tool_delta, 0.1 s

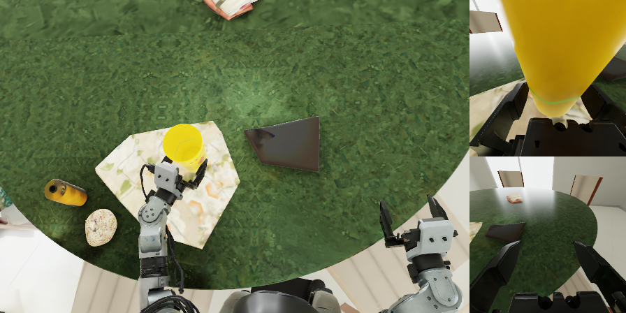R 255 707 115, -8 26 96, 100 2 8, 82. L -198 807 255, 44 19 88, 90 -1 -44, 74. Camera 866, -11 95 30, 99 11 0

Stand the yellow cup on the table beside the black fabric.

R500500500500500500500 L499516498498501501486
